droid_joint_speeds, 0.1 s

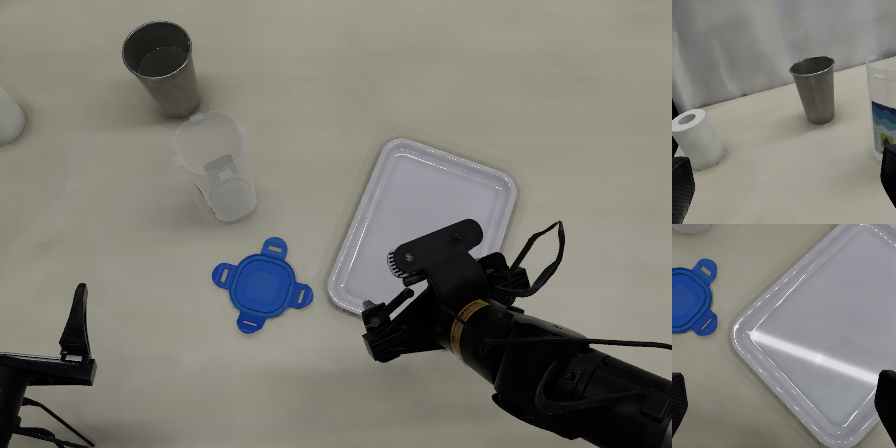R joints 56 72 -37 -30 32 53, 206 -87 161, 46 29 -84, 44 -90 -7, 99. L joints -3 -2 1 6 16 4, 181 295 209, 98 0 -21, -4 -98 -19, 99. Camera 46 -7 782, 35 1 -94, 3 -100 0

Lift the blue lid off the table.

[0.25, 0.57, -0.46, 0.08, 0.11, 0.11, 0.00, 0.00, 0.00, 0.00, 0.00, 0.00, 0.00, 0.00]
